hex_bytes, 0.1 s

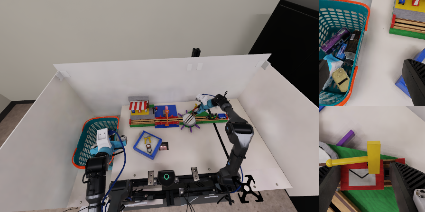R 294 794 588, -37 86 34, 68 0 73, 59. L -267 641 264, -16 71 69, 97 -1 23, 89. Camera 866, -1 79 62, 100 1 0

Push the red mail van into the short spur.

8008008008008008005E480080080080080080007C
